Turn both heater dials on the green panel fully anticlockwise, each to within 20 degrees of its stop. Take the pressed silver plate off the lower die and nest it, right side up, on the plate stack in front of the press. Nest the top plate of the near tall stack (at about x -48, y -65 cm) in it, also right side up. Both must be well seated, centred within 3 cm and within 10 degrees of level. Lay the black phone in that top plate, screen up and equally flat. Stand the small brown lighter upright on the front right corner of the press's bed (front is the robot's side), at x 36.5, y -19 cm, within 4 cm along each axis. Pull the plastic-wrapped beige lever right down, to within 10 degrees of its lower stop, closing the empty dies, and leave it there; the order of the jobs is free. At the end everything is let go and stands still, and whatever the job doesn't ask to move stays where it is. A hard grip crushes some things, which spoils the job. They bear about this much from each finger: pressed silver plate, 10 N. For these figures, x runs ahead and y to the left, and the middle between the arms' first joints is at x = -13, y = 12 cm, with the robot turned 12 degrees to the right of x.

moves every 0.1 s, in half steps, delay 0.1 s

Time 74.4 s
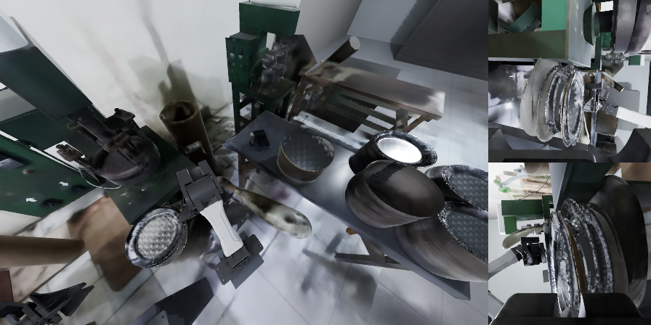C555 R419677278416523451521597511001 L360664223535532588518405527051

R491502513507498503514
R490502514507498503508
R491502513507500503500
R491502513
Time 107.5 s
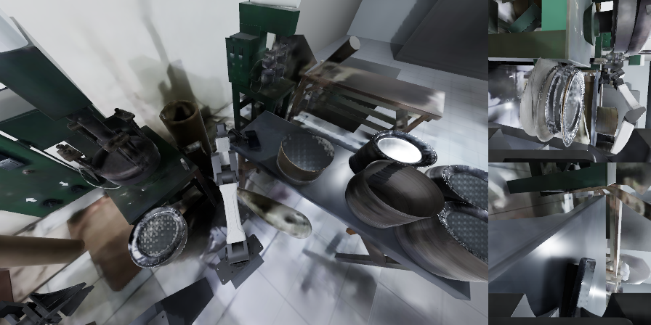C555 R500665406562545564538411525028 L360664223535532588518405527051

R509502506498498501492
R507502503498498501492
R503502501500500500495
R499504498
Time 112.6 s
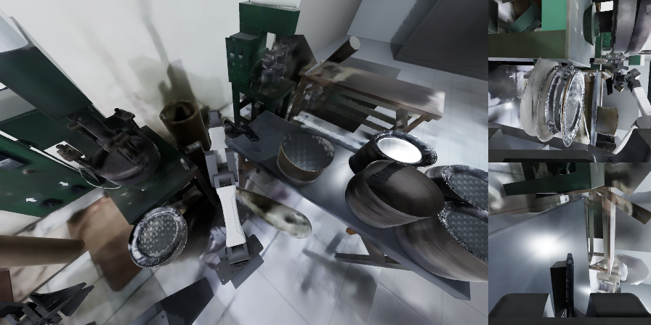C555 R496642400562545564538411526008 L360664223535532588518405527051

R421488484497476502493
R384462477498466504493
R357424468504458507493
R340388457511452510493
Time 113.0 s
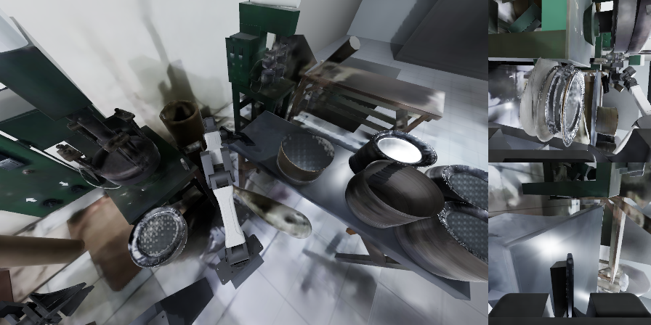C555 R483651395554552567532414541008 L360664223535532588518405527051

R335374441514448510493
R334382420511444510493
R334402402505440508493
R337422381502436506492
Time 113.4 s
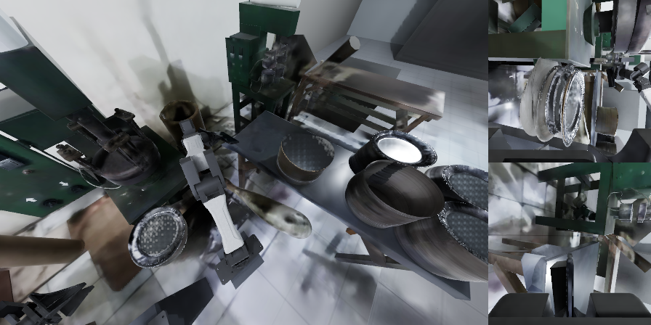C555 R455639383530552580522414547008 L360664223535532588518405527051

R342434366502432506493
R353438349502430506492
R368442335502428506492
R384448327502428506493
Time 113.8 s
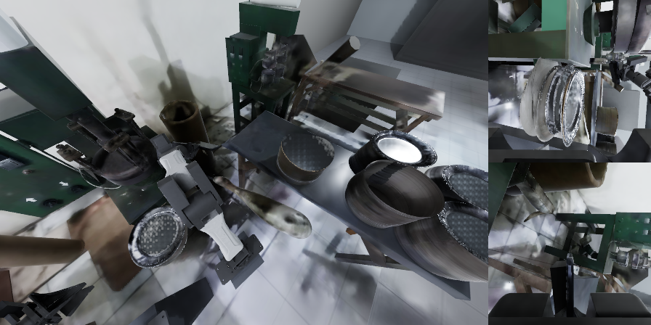C555 R431636358499555584503416555008 L360664223535532588518405527051

R401460321503426508493
R420472321503428508493
R439484321503428505493
R454494326503430505493
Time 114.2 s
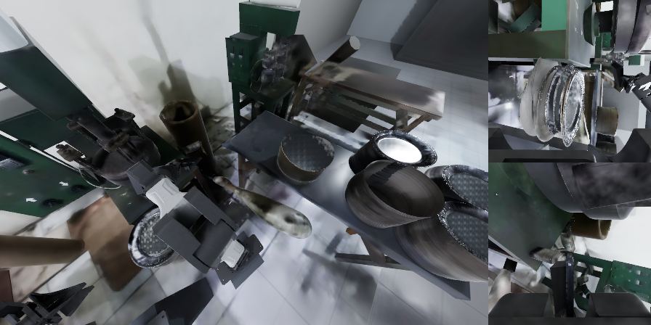C555 R417635327467556576482417553008 L360664223535532588518405527051

R466502334503432505492
R478506346502436506493
R488510361502440506493
R494512374503444508492
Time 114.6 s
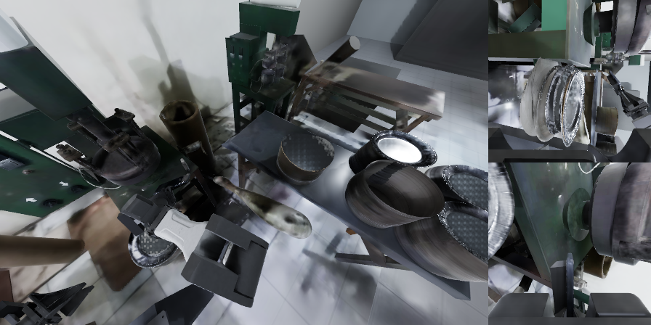C555 R415640301443556560464417543008 L360664223535532588518405527051

R499512390503450508492
R501512405503456508493
R501508423501462509493
R498500440501470509493
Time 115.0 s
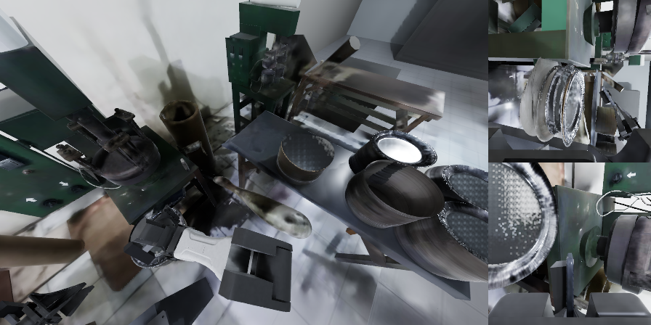C555 R417646285430556545455417533008 L360664223535532588518405527051

R495492458501480509493
R491484475501486509493
R491482486501492509492
R489480490500494507492
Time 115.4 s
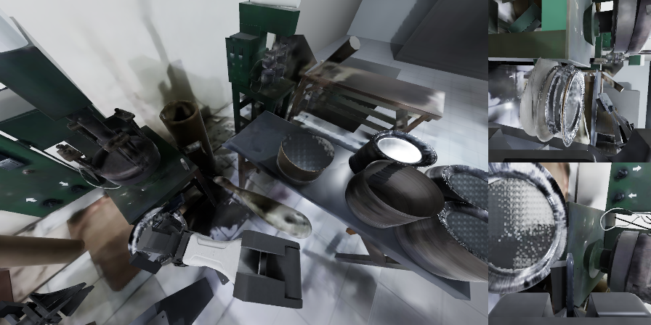C555 R417647281427555541453417530008 L360664223535532588518405527051

R490482492498496508493
R490480492498496508492
R489480490498496508492
R490482492500496507493
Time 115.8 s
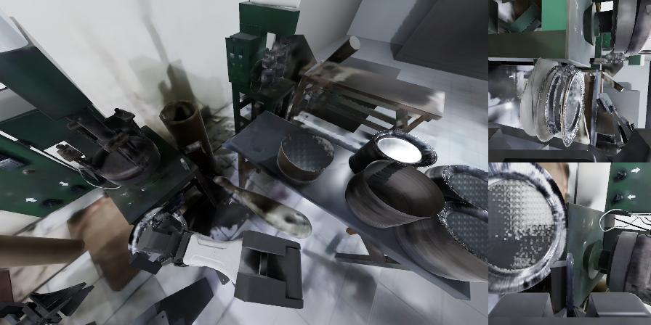C555 R417646280426555540454416529008 L360664223535532588518405527051

R492486495499498506493
R494490499
R494492499
R496492500
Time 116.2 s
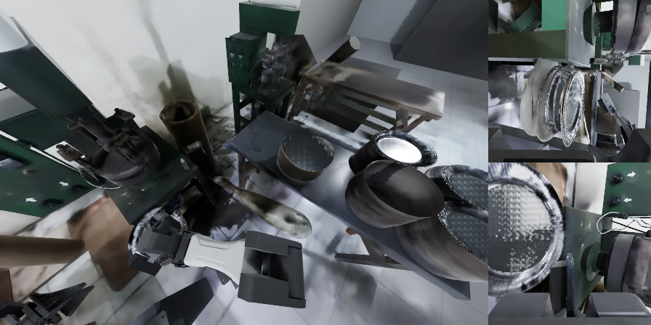C555 R416645279425554539455416529008 L360664223535532588518405527051

R496492500
R496492500
R496492500
R496492500
R497492502
R497492502
R498494501
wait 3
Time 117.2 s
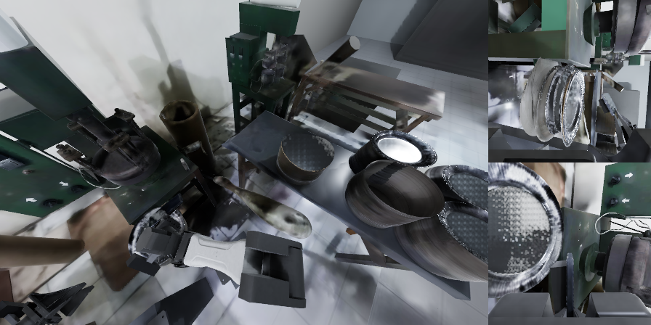C555 R416645279425553539455415529008 L360664223535532588518405527051

hold
R483510485501492502493
R466520469501486502492
R454540453501480497492
R454566446500476488492
R452568443501476487493
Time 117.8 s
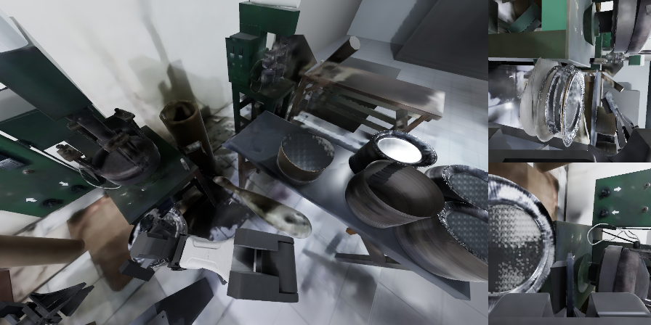C555 R408645274419548533459413525008 L360664223535532588518405527051

R468556456501480487493
R469558458502480489492
R462556458503480493493
R463560457504480491492
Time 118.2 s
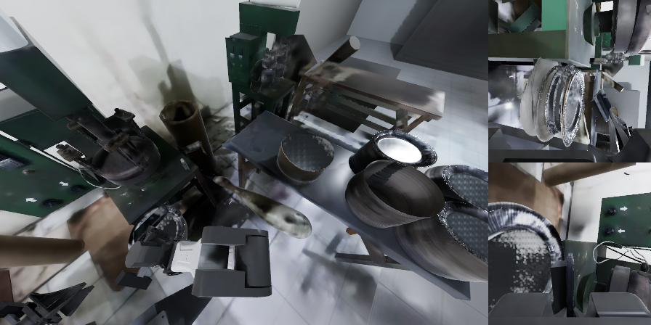C555 R400651267416548525457412522008 L360664223535532588518405527051

R482574471503484486493
R496576486504490491492
R504570495504494491492
R518572495505494485492
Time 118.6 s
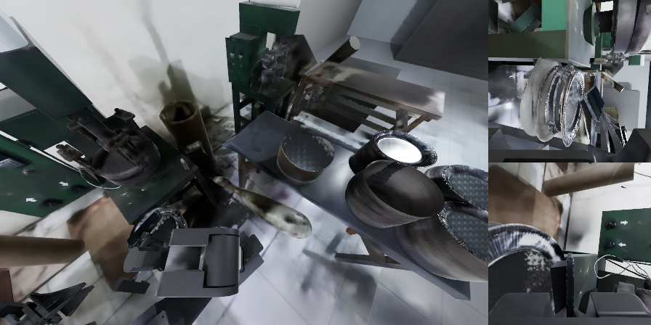C555 R395657263413546520458411520008 L360664223535532588518405527051

R527564497503496482492
R528554496504496483493
R533552496502496485514
R536554496502496485507
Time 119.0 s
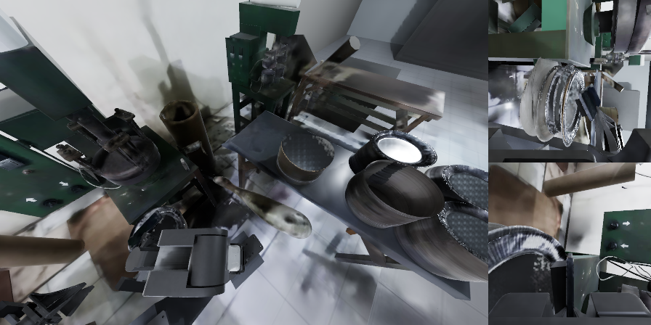C555 R394659263413546520458411519008 L360664223535532588518405527051

R542564495504496483512
R547576492503496479500
R551590491504496476509
R553594495504498476500
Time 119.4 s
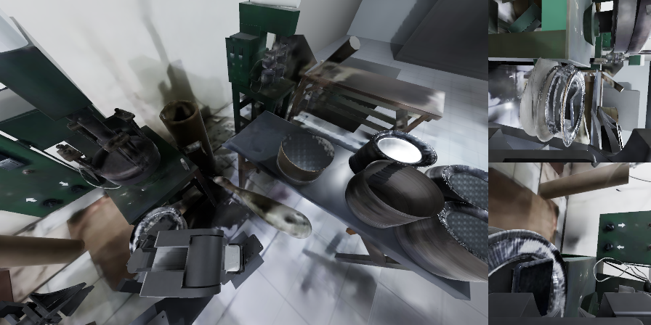C555 R394660262412543519460410519022 L360664223535532588518405527051

R551592498504500476500
R550588501503500475500
R552576503502500477500
R552566503503500479500
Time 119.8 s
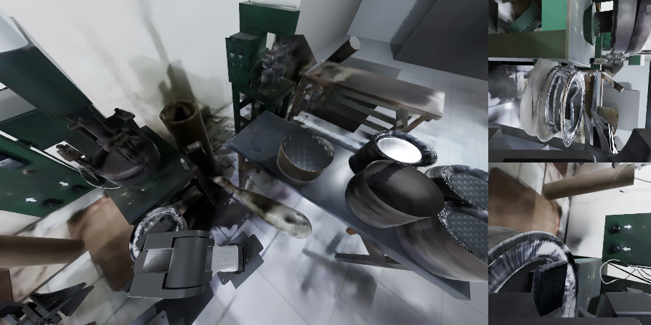C555 R395666261412544519459411518023 L360664223535532588518405527051

R555562501503500479500
R558560501502500477500
R564554500502500477500
R567546501503500479500
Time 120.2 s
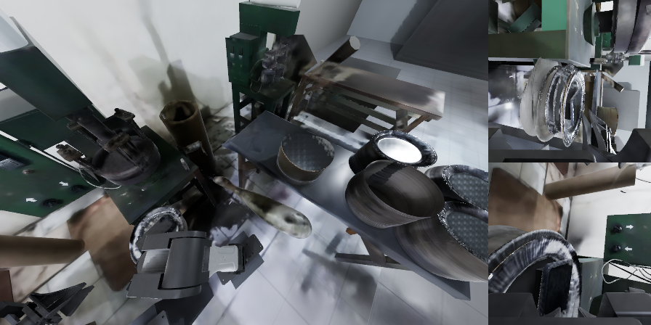C555 R398668260413545518458411518023 L360664223535532588518405527051

R578528496503500482500
R584510494502502485500
R585496496501502487500
R583494500501504487500
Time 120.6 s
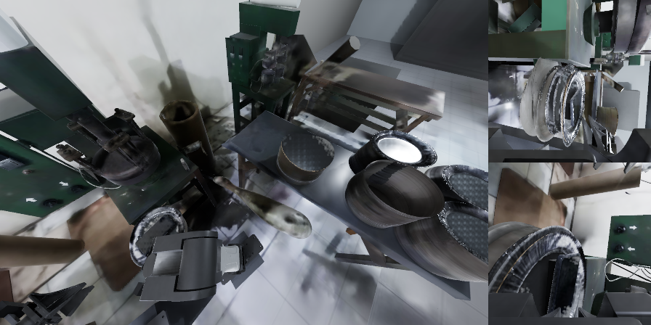C555 R405665258413547518456412516023 L360664223535532588518405527051

R574492505501504487506
R565492509501504487506
R557492511500504488507
R551492510499502487500
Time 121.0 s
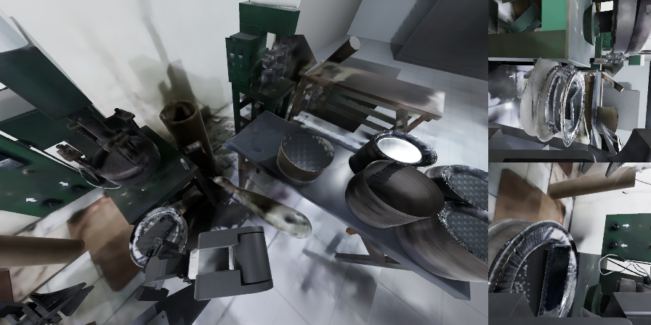C555 R411656258413547518456412517029 L360664223535532588518405527051

R547490511499502487506
R540480510501502490500
R530466510498502494507
R527460509500500496505
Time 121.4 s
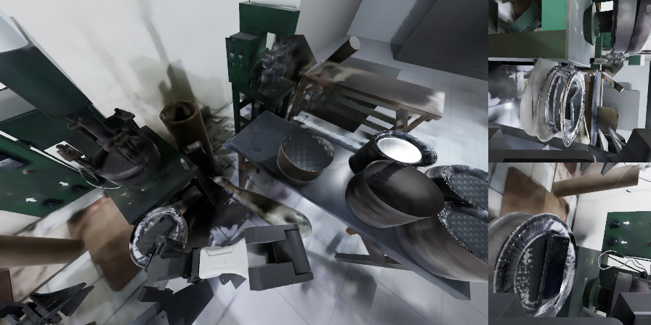C555 R417650259415550519453413516037 L360664223535532588518405527051

R519480507
R512504504498500494500
R510528505500500488500
R513536506500500486500
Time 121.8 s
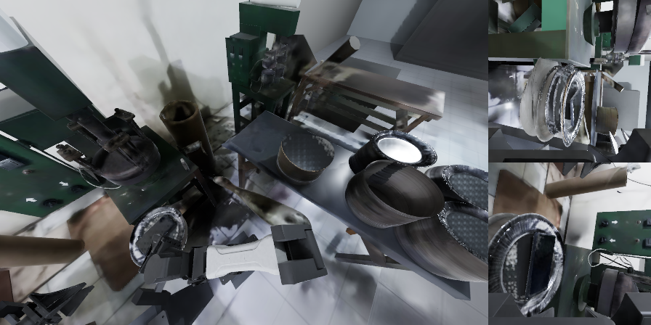C555 R418643259413546519456412517040 L360664223535532588518405527051

R513534506500500486500
R513534506500500486500
R509528504501500490500
R507524500500500493500
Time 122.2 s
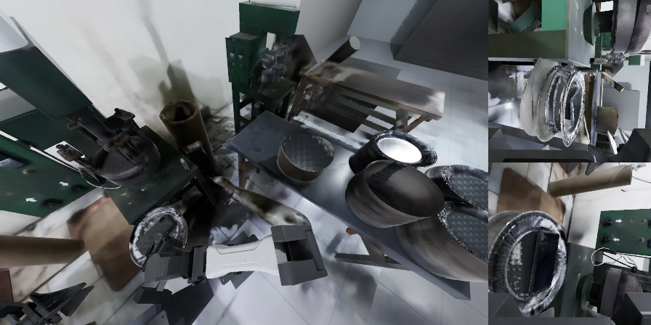C555 R419645260415549519454413517040 L360664223535532588518405527051

R507520500500500493500
R507516500
R507514500
R506512501
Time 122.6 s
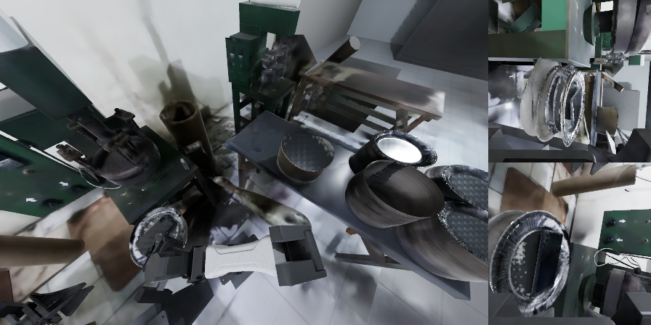C555 R419646260416550519452414517040 L360664223535532588518405527051

R506510501
R506510501
R503506501
R503504501
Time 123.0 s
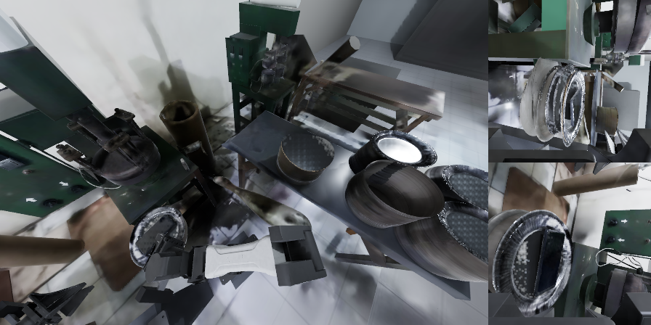C555 R420647260416551519451414517040 L360664223535532588518405527051

hold
hold
hold
hold
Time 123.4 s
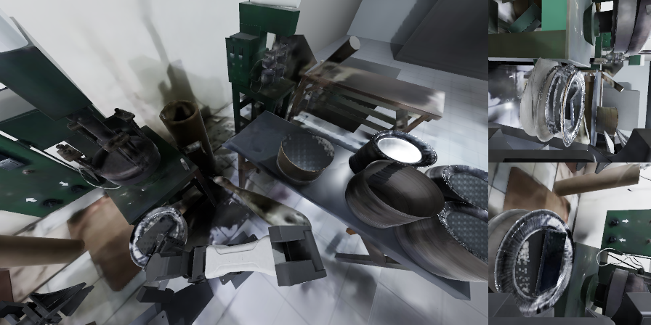C555 R420647260416552519451414517040 L360664223535532588518405527051

hold
hold
hold
hold
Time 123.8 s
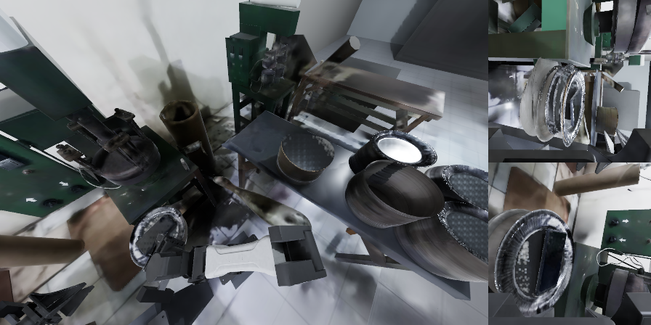C555 R420647260416552519451415517040 L360664223535532588518405527051

hold
hold
hold
hold
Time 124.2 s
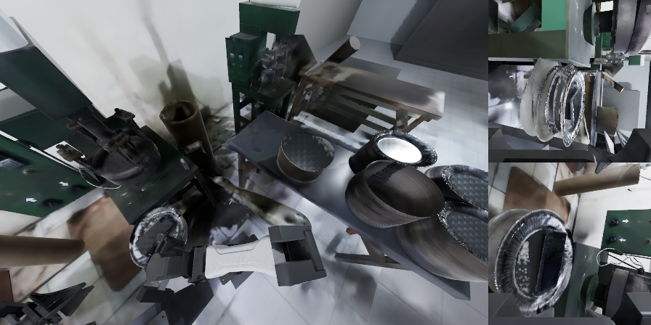C555 R420647260416552519451415517040 L360664223535532588518405527051

hold
hold
hold
hold
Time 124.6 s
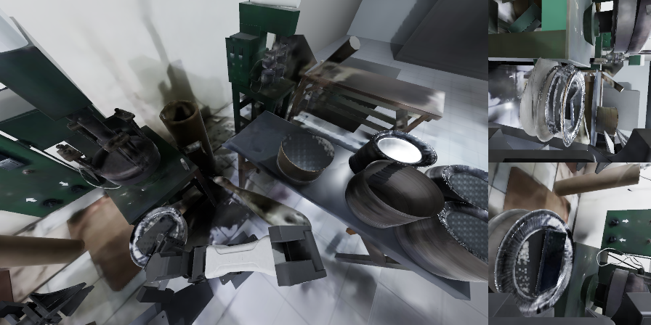C555 R420647260416552519451415517040 L360664223535532588518405527051

done
